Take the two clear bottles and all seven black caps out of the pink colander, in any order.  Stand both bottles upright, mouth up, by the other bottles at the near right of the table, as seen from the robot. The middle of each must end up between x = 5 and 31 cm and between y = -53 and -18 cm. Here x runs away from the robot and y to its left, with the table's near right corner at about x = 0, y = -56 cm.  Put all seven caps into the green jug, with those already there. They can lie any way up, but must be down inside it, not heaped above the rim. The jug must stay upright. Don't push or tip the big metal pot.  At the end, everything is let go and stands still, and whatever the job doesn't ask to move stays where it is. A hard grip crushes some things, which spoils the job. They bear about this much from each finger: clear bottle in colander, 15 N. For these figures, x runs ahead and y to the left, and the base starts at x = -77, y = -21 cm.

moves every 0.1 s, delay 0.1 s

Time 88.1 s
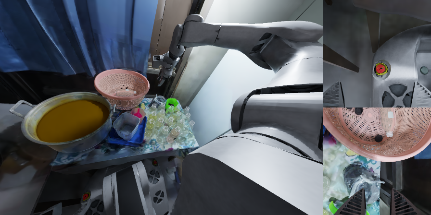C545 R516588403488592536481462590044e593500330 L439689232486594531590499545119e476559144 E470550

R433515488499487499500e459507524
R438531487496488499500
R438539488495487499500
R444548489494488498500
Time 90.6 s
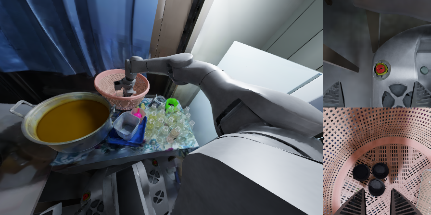C545 R456647396481598508448483583044e536538339 L439689232486594531590499545119e476559144 E470550

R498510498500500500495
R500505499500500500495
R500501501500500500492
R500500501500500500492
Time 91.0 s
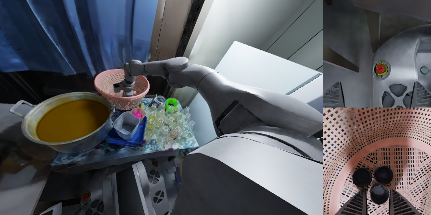C545 R455651395481598507448484584038e534542338 L439689232486594531590499545119e476559144 E470550

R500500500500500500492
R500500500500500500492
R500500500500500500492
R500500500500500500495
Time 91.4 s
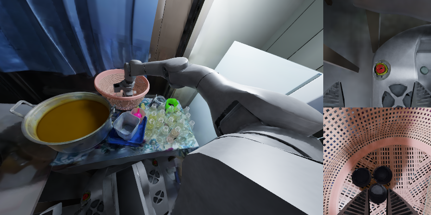C545 R455651395481598507448484584030e534542338 L439689232486594531590499545119e476559144 E470550

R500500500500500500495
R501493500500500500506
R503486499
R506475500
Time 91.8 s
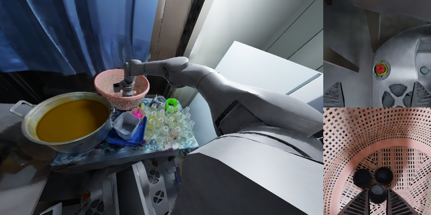C545 R455650395481598507447484583030e535540338 L439689232486594531590499545119e476559144 E470550

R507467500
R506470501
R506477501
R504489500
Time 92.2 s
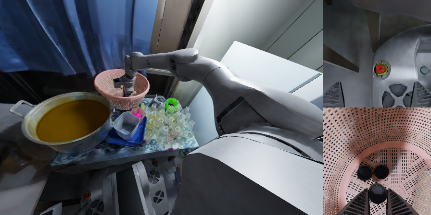C545 R457639394481598508447483583030e540534341 L439689232486594531590499545119e476559144 E470550

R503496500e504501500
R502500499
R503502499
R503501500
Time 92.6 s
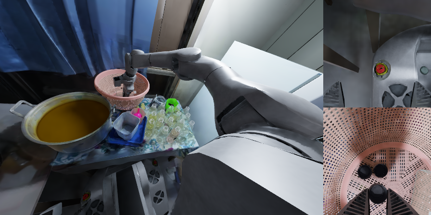C545 R457637394481598507447483583030e541532342 L439689232486594531590499545119e476559144 E470550

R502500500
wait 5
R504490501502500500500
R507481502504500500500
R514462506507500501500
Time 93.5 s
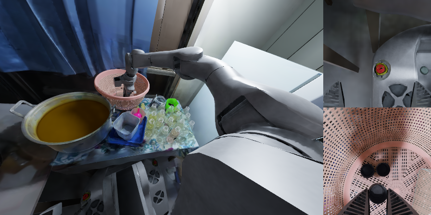C545 R459636393481598508447483583030e544530342 L439689232486594531590499545119e476559144 E470550

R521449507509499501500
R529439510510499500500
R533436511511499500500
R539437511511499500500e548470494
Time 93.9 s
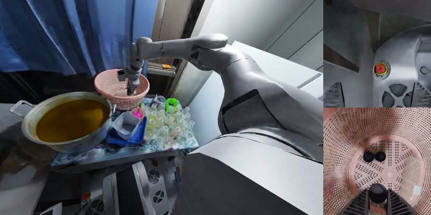C545 R468617395482597519446474580030e558518344 L439689232486594531590499545119e476559144 E470550

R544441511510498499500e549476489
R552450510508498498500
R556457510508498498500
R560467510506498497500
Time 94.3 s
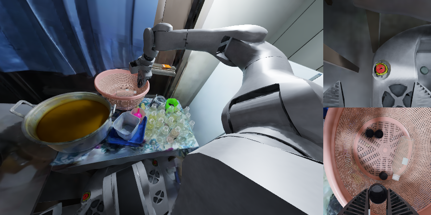C545 R488597398484594530442466574030e577508339 L439689232486594531590499545119e476559144 E470550

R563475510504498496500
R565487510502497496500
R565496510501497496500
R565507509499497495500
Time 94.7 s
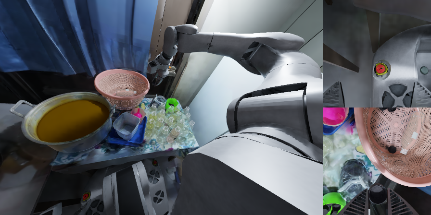C545 R515591402490593534437468570030e595508330 L439689232486594531590499545119e476559144 E470550

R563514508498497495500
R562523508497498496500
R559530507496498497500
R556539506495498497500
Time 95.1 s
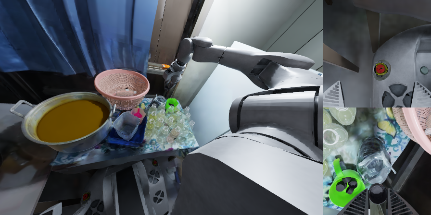C545 R541598406496595531432475568030e606516321 L439689232486594531590499545119e476559144 E470550

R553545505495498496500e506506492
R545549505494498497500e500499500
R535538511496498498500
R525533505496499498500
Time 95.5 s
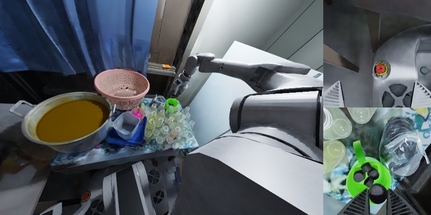C545 R562616408500597524429483568030e608519317 L439689232486594531590499545119e476559144 E470550

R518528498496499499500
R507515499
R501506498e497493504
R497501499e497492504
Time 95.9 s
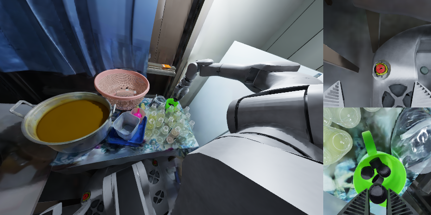C545 R569625408501598520428487568030e607519319 L439689232486594531590499545119e476559144 E470550

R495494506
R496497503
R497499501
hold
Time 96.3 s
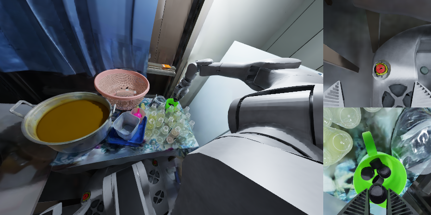C545 R568625409501598520428487568030e606518320 L439689232486594531590499545119e476559144 E470550

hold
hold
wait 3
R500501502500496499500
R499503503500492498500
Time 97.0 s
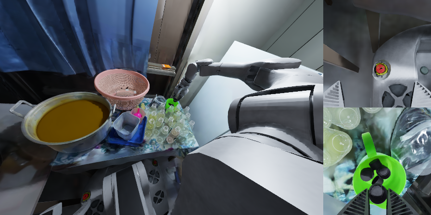C545 R567625409500598520427487567030e606517320 L439689232486594531590499545119e476559144 E470550

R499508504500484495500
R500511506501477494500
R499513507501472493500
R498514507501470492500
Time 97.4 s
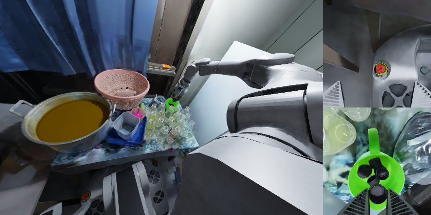C545 R566628412500598521412490547030e603516324 L439689232486594531590499545119e476559144 E470550

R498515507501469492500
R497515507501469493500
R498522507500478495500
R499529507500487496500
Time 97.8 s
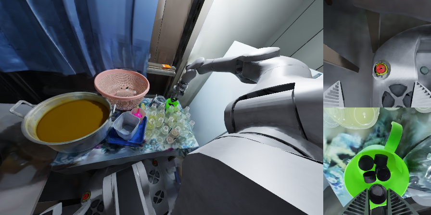C545 R564633416500597524400498507030e597515329 L439689232486594531590499545119e476559144 E470550

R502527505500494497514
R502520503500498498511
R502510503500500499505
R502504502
